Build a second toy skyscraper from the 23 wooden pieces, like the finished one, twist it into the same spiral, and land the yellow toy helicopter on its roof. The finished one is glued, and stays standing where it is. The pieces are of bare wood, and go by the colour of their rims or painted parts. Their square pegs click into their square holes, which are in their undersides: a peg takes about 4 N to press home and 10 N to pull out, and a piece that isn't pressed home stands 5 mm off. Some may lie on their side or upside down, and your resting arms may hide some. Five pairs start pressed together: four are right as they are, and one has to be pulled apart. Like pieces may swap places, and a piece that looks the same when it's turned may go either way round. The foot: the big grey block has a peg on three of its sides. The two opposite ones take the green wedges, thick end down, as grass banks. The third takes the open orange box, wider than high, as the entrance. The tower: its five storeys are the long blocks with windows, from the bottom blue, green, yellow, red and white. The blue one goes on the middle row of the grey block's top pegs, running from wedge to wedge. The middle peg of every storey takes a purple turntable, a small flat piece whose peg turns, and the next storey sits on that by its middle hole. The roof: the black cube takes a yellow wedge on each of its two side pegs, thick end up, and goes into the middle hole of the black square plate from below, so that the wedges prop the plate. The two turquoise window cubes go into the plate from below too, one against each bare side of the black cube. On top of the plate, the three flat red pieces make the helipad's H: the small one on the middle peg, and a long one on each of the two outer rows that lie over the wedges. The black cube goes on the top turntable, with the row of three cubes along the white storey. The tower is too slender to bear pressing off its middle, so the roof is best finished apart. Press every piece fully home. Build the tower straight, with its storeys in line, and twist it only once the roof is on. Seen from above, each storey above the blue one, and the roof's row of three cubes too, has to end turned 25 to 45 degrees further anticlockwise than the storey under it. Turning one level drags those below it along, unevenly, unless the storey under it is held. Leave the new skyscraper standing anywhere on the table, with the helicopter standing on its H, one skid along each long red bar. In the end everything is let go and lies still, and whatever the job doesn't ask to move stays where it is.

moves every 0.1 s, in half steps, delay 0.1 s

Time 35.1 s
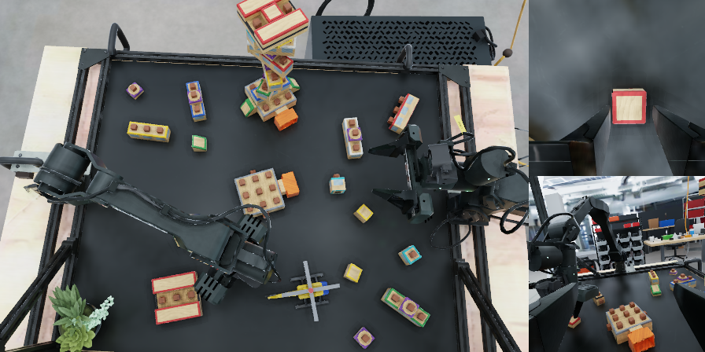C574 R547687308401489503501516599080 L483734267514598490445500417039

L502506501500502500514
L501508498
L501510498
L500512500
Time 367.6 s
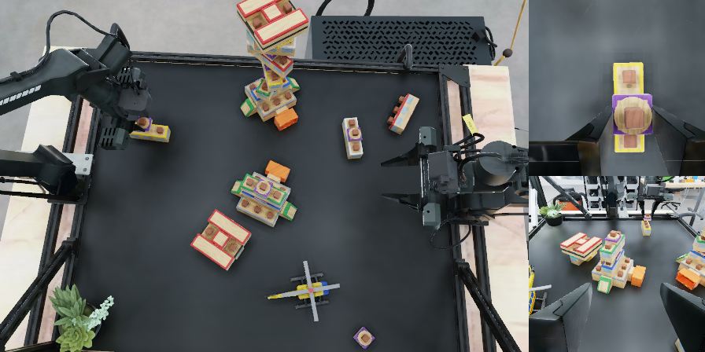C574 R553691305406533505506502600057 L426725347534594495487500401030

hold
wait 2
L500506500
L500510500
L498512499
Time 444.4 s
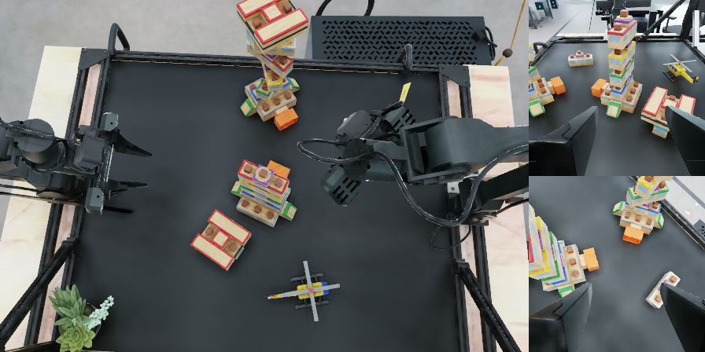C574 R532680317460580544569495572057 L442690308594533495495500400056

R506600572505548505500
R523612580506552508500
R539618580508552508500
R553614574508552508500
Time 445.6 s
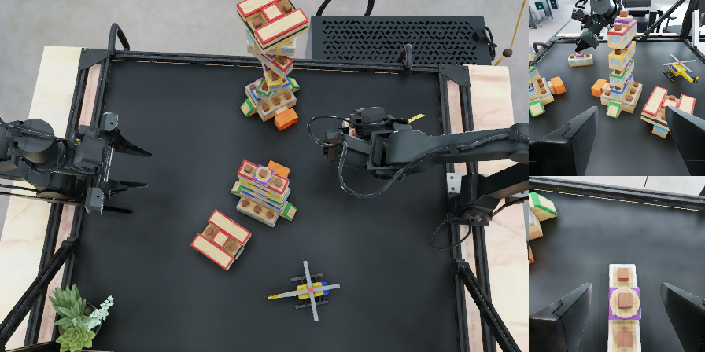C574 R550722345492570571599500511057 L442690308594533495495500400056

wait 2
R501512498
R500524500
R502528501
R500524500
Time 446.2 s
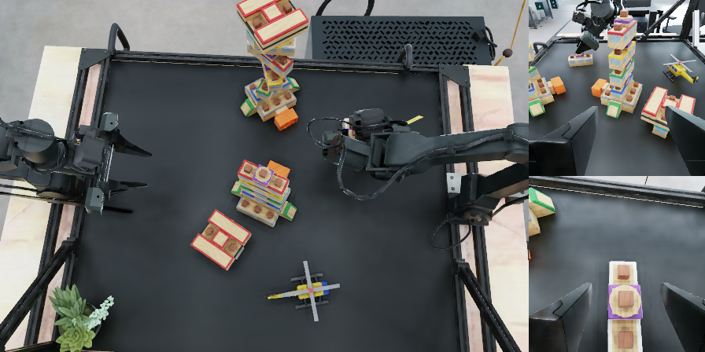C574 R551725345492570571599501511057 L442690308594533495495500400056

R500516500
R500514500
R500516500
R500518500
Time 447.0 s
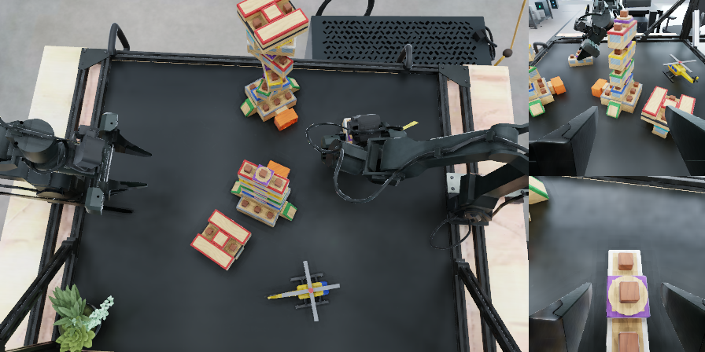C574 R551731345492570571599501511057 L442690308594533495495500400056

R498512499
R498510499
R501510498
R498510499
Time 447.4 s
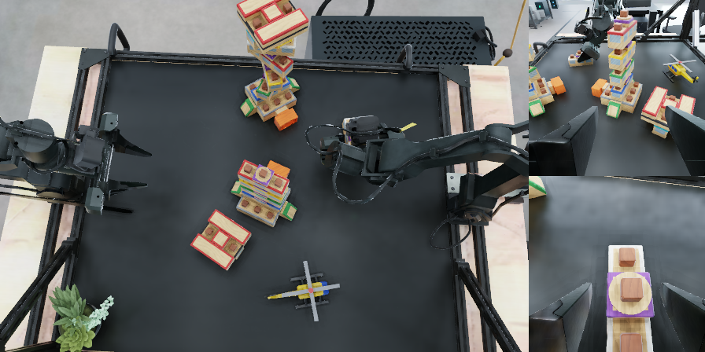C574 R550733345492570571599501510057 L442690308594533495495500400056

R500510500
R500512500
R502512501
R500510500
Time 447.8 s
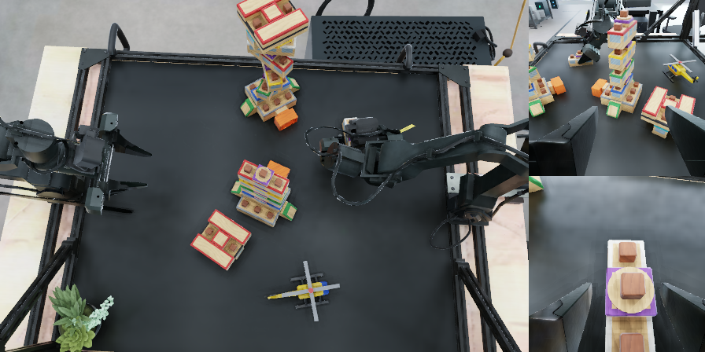C574 R550735345492570571599501511057 L442690308594533495495500400056

R500510500
R500508500
R500504500
hold
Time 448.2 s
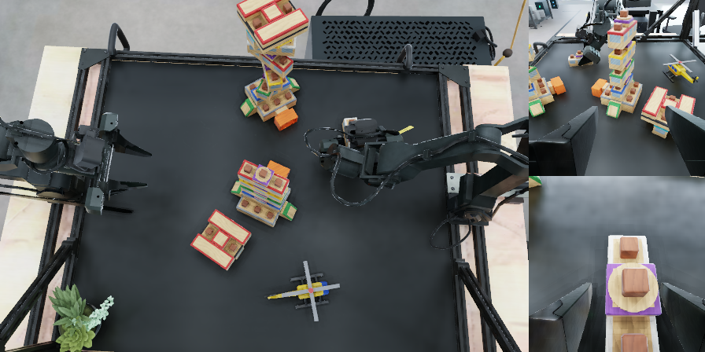C574 R550737345492570571599501511057 L442690308594533495495500400056

hold
hold
R500500500500500500460
R500502500500500500460
R499500502500500500460
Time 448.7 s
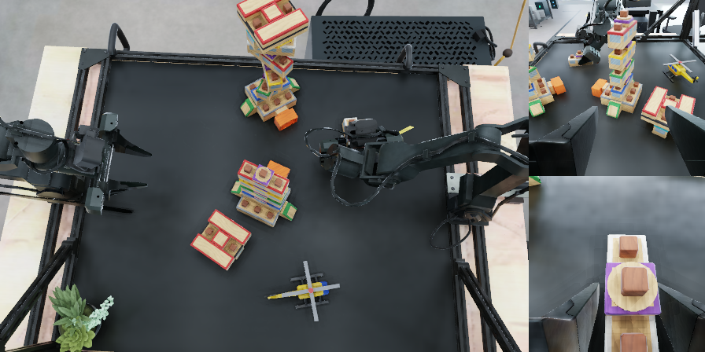C574 R550737345492570571599501511038 L442690308594533495495500400056

R500500500500500500469
R500500500500500500470
R500500500500500500470
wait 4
R502492492
R503484482
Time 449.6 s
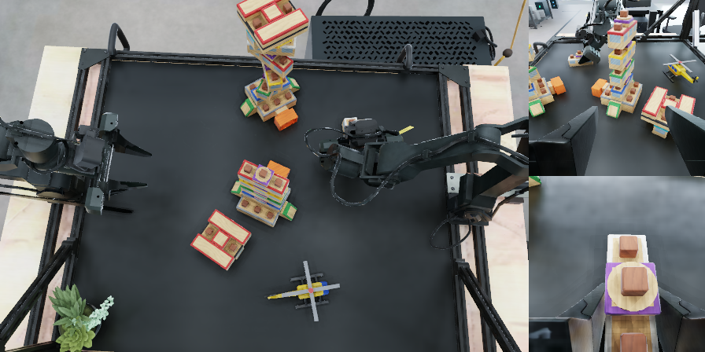C574 R550737345492570571599500511031 L442690308594533495495500400056

R500478477
R501478480
R501476480
R502476478
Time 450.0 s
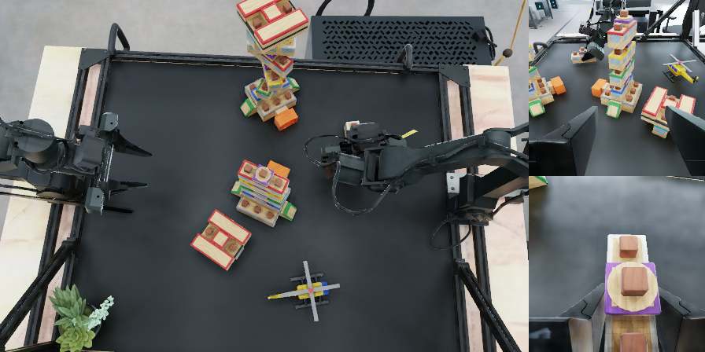C574 R551733341492570571599500511031 L442690308594533495495500400056

R501486488
R499484489
R500482484
R499478479
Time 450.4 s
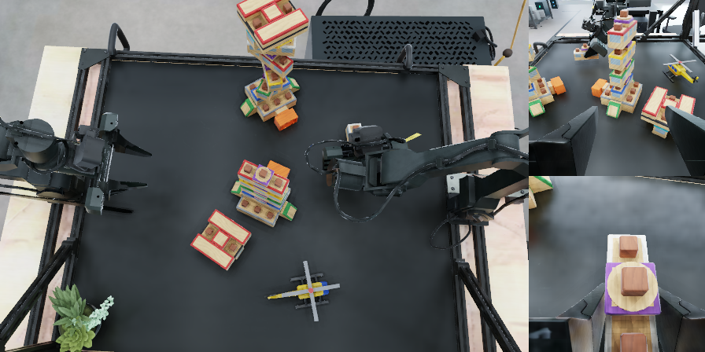C574 R551730338492570571599500511031 L442690308594533495495500400056

R504478478
R501476480
R501476480
R499486487
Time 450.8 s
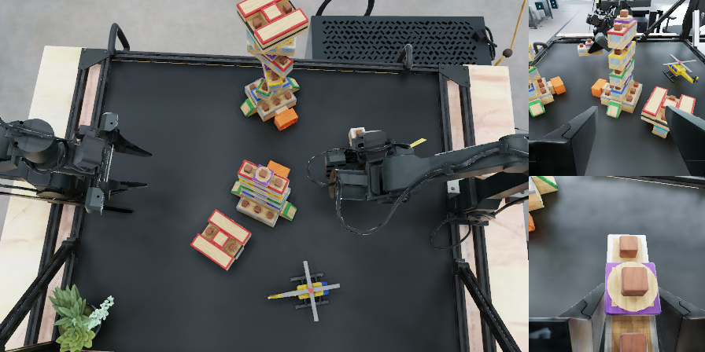C574 R552726334492570571599500511031 L442690308594533495495500400056

R499494496
hold
hold
hold
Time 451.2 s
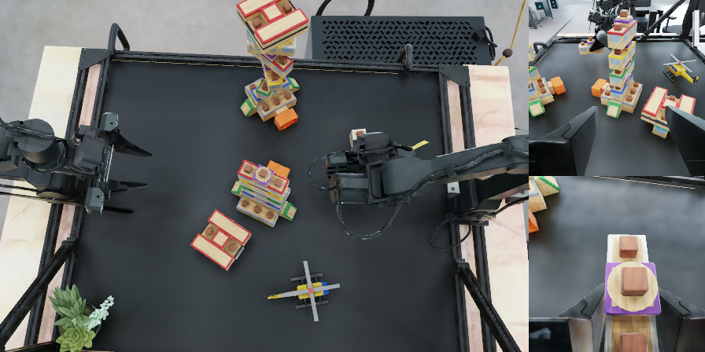C574 R552725332492570571599500511031 L442690308594533495495500400056

R492492498498496499490
R476476490496488499490
R454452478495478497490
R440430468493466496490
R434408460493456494490
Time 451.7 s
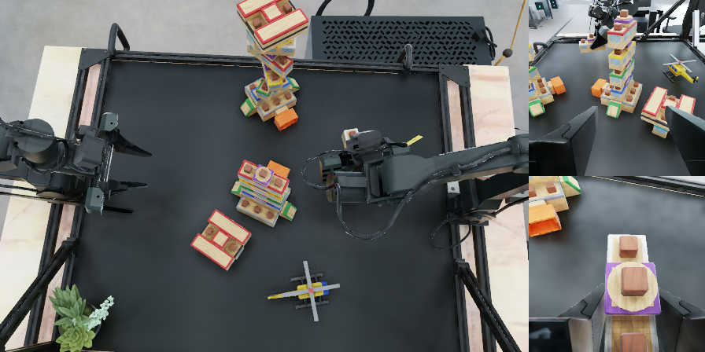C574 R546718330486572568598499521031 L442690308594533495495500400056

R436394452493450494490
R444382446495446497490
R458380448499448498490
R471386451500450500490
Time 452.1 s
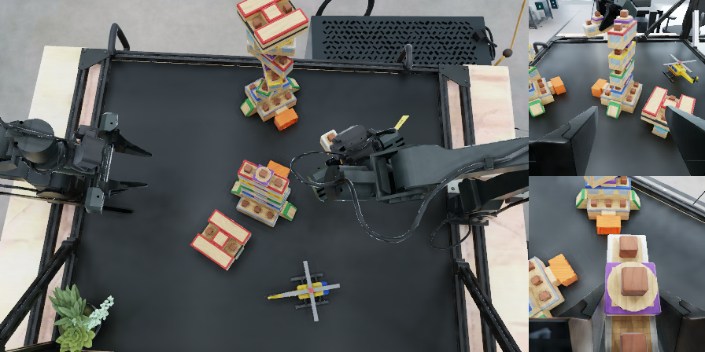C574 R534697320467576556585497553031 L442690308594533495495500400056

R484402457502456501490
R492422467502466501490
R497452479502480501490
R500480492500492500490
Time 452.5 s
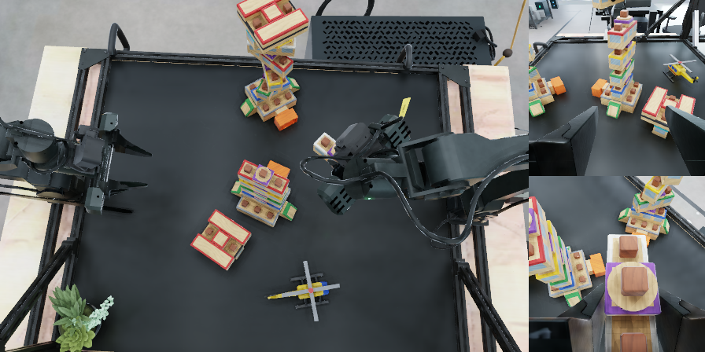C574 R530680313454576545567496574031 L442690308594533495495500400056

R499496498
hold
hold
hold
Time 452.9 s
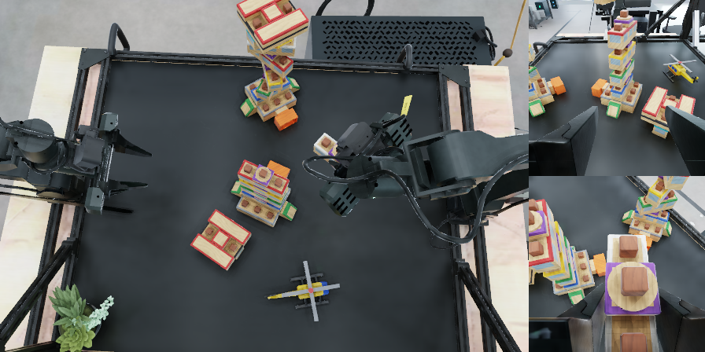C574 R530678312453576544566497575031 L442690308594533495495500400056

R478496496499496502490
R427488485501484504490
R373478473502472509490
R341478469503464513490
R348484471503464513490
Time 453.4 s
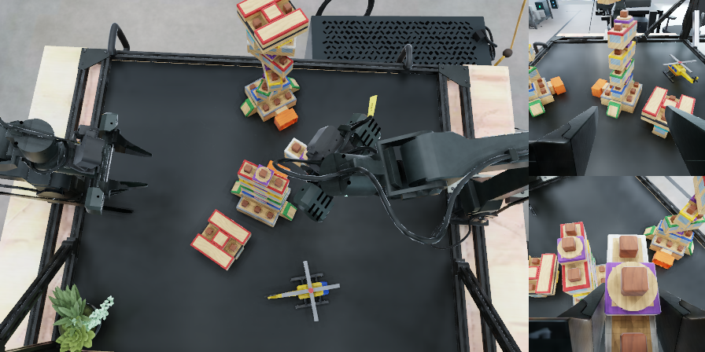C574 R513676309444574538555499583031 L442690308594533495495500400056

R396490485504476509490
R456496495503490505490
R490498499
hold
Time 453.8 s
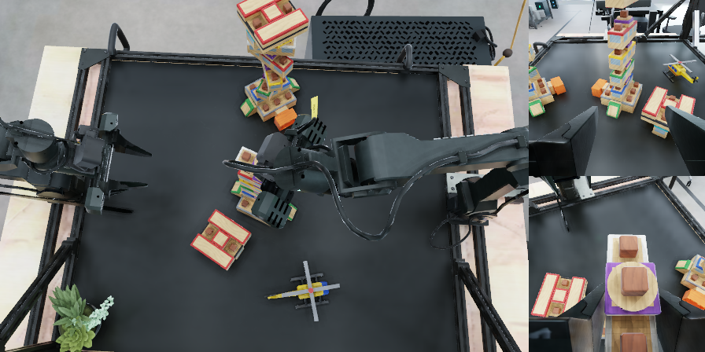C574 R495676306436571530543500590031 L442690308594533495495500400056

hold
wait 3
R501504498
R501508498
R501512498
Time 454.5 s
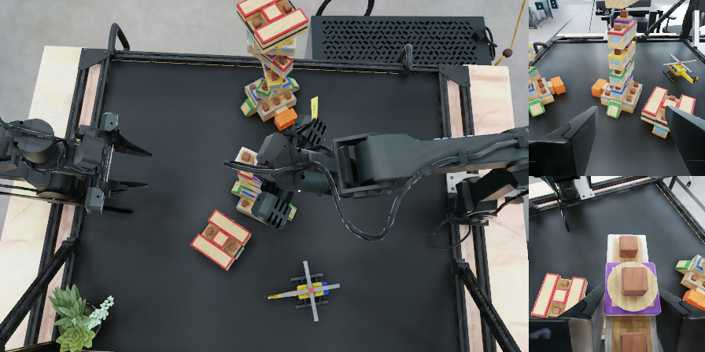C574 R495676306436571530543500590031 L442690308594533495495500400056

R500510500
R501510498
R500508500
R500504500
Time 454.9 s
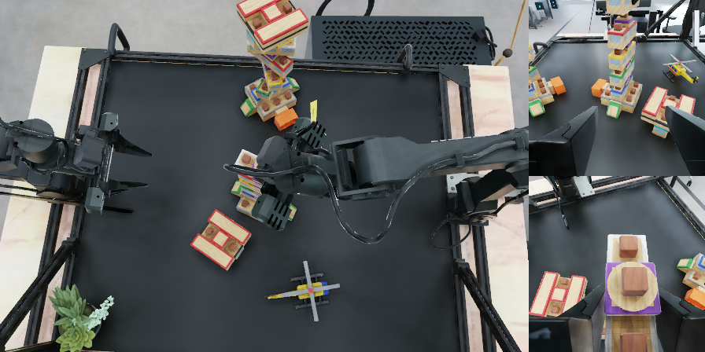C574 R495678306436571530543500590031 L442690308594533495495500400056

R500504500
R502504501
R502504501
R500508500
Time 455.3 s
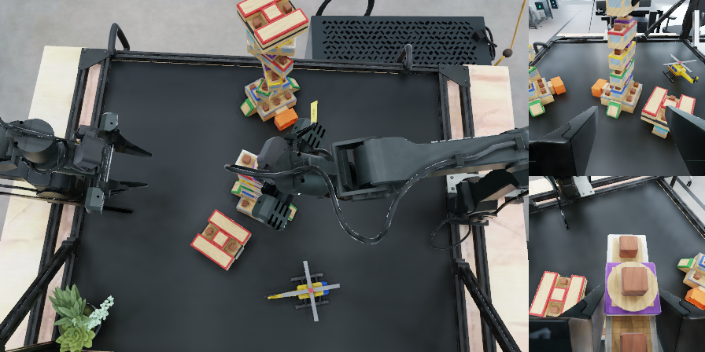C574 R495679306436570530543500590031 L442690308594533495495500400056

R500508500
R500508500
hold
hold
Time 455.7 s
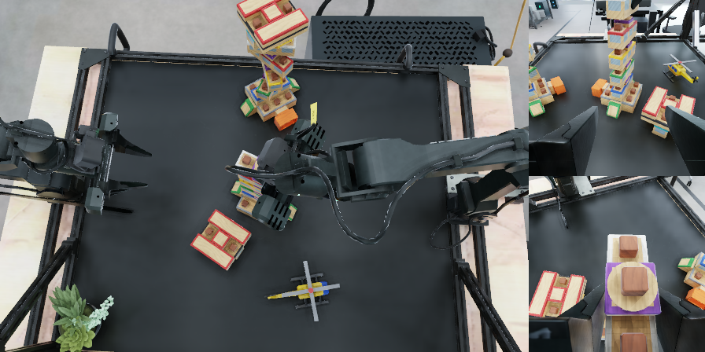C574 R495680306436570530543500590031 L442690308594533495495500400056

hold
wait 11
R500504500
R501506498
R500508500
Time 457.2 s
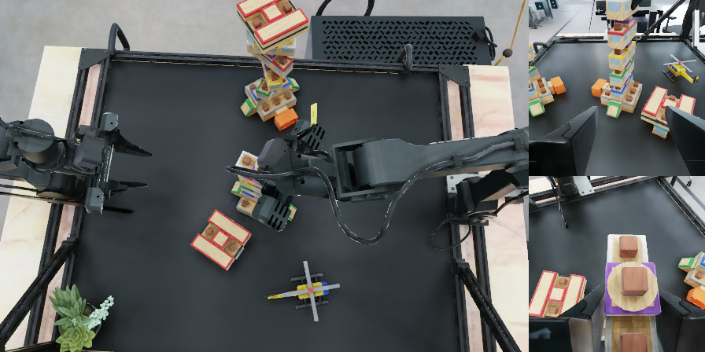C574 R495680306436570531543500590031 L442690308594533495495500400056

R500506500
R500506500
R500504500
hold
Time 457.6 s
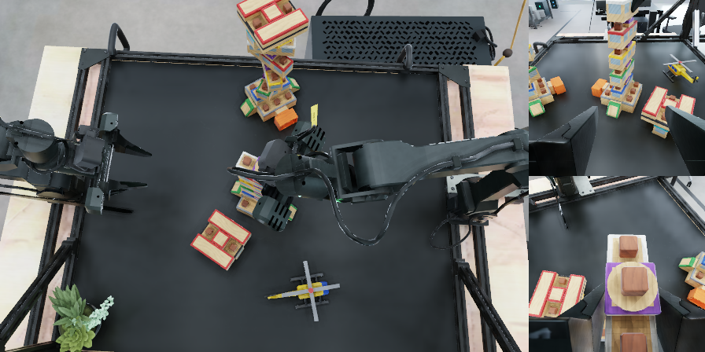C574 R495681306435570531543500590031 L442690308594533495495500400056

R500498500
R500494500
R500496500
hold
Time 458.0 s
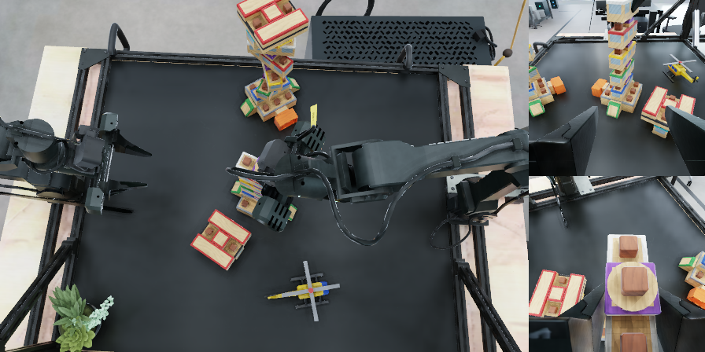C574 R495681306436570531543500590031 L442690308594533495495500400056

hold
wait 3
R500498500498500499527
R500500500498500499527
R499498502500500500524
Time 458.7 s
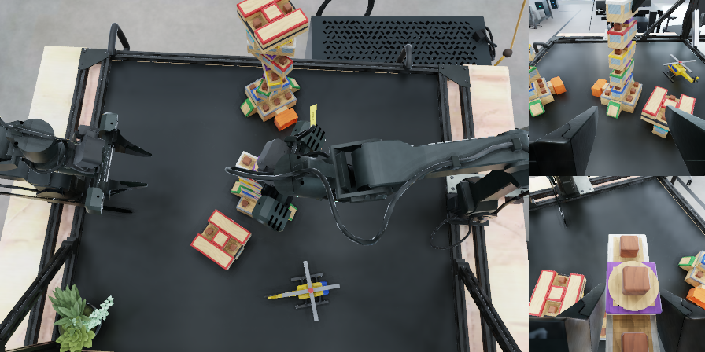C574 R495681306436571530543500590043 L442690308594533495495500400056

R500498500500500500505
hold
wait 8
R509492498
R516484494
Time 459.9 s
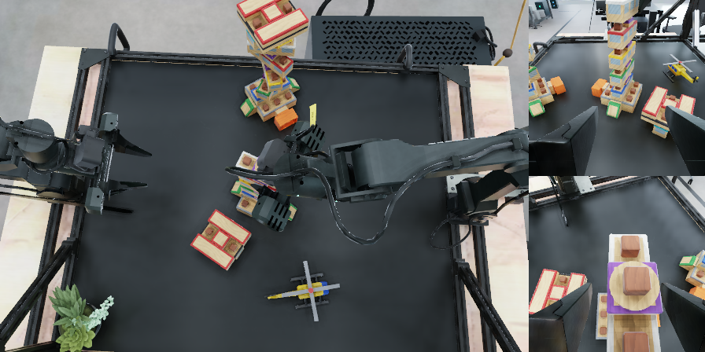C574 R495681306436571530543500590057 L442690308594533495495500400056

R521478491
R519478490
R519478492
R519480492
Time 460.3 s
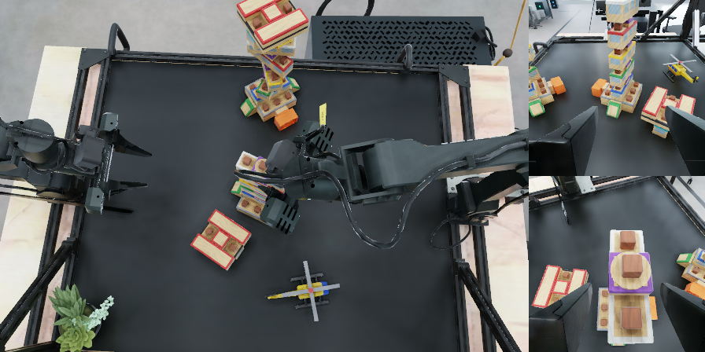C574 R499677304436571530543500590057 L442690308594533495495500400056

R521478491
R521478491
R519478490
R519478492
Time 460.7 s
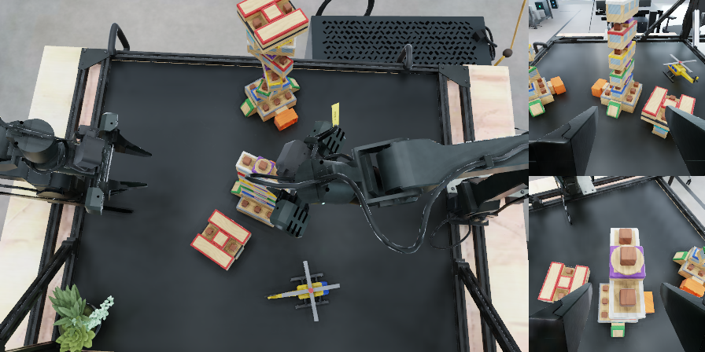C574 R503673302436571530543500590057 L442690308594533495495500400056

R512488495
R504494499
hold
hold
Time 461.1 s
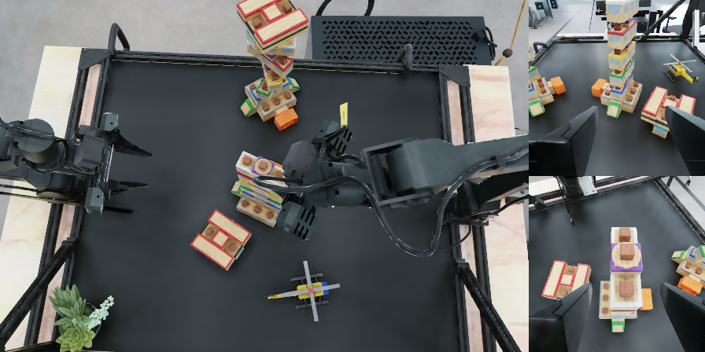C574 R505671301436571530543500590057 L442690308594533495495500400056

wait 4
R504498501
R514496504499498502500
R527494507499496504500
R541490511498492506500
R553492512498490508500
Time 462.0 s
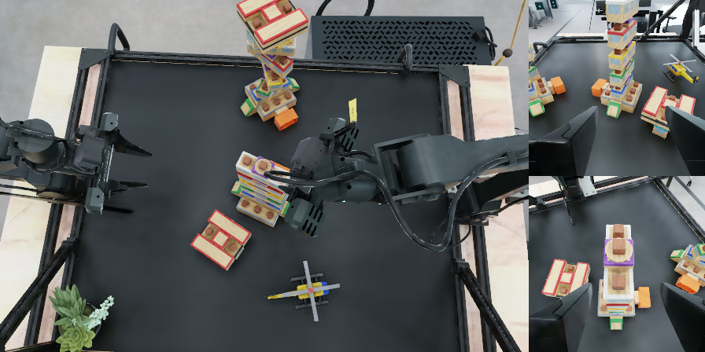C574 R508669302434570528542502591057 L442690308594533495495500400056

R564494515499490510500
R573498515499488512500
R577504514500488515500
R580512510502486515500
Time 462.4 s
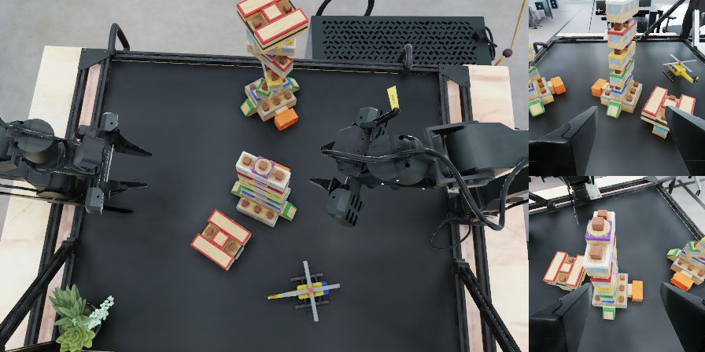C574 R522668305427565522534506594057 L442690308594533495495500400056

R581522507504484516500
R580532504504484517500
R572538500504484517500
R564546500506486518500
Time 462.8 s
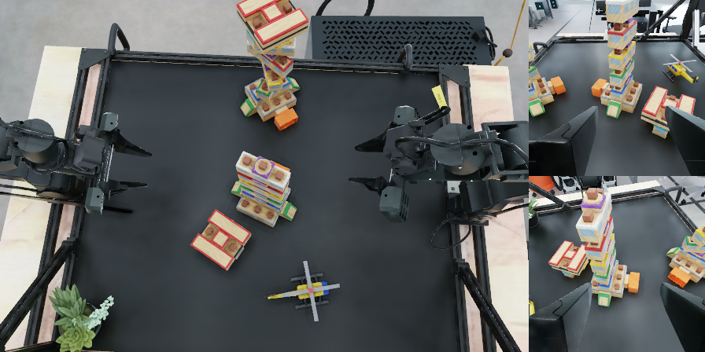C574 R538673306418555515523508597057 L442690308594533495495500400056

R556548498508486519500
R549552496508486517500
R539552494508488517500
R529552493509490515500
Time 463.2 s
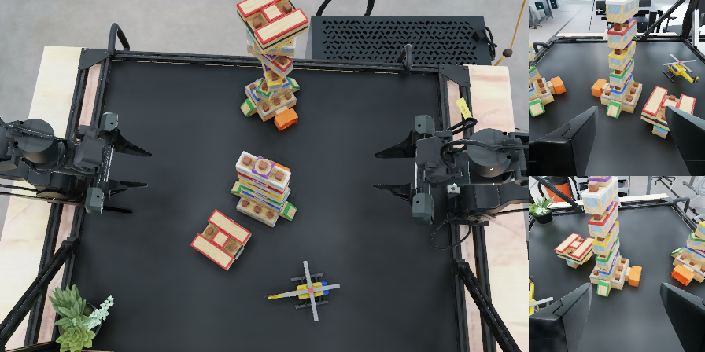C574 R549682306411544509513506599057 L442690308594533495495500400056

R520546495509492515500
R514536495507494512500
R509526496504494507500
R504516499
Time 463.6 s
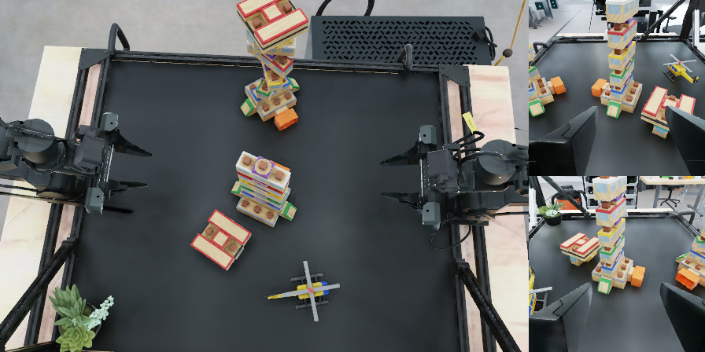C574 R553690305406534506507502600057 L442690308594533495495500400056

R502506501
hold
hold
hold
